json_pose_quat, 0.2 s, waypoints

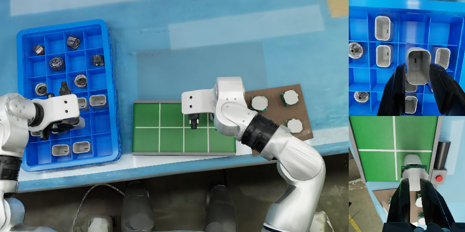R 322 -89 96, 1 -1 -100, 100 3 1, 14. L 290 261 114, 6 -32 -94, -98 -21 1, 27. Camera 159 -10 859, 19 4 -98, 2 -100 -3
{"right": {"position": [0.322, -0.089, 0.096], "rotation": [0.006, 0.696, 0.718, -0.001], "gripper": 0.014}, "left": {"position": [0.290, 0.261, 0.114], "rotation": [0.108, 0.768, -0.618, 0.128], "gripper": 0.027}}

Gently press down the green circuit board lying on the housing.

{"right": {"position": [0.320, -0.093, 0.102], "rotation": [-0.006, 0.697, 0.717, -0.008], "gripper": 0.049}, "left": {"position": [0.290, 0.250, 0.115], "rotation": [0.105, 0.771, -0.614, 0.130], "gripper": 0.018}}
